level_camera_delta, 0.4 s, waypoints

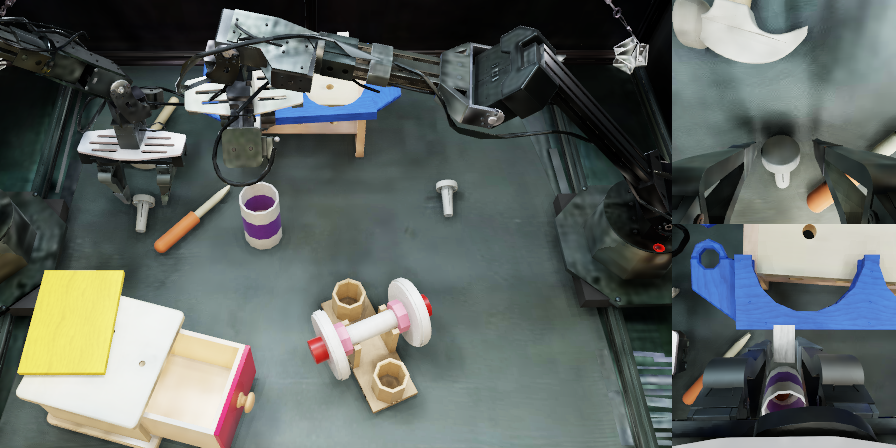R -105 707 630, 1 97 23, 100 -2 7, 17. L -282 836 596, 1 99 -12, 100 -2 -3, 49. Camera 857, 2 84 55, 100 -2 0

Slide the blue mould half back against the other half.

R500495500500500501483 L499504498498500502501
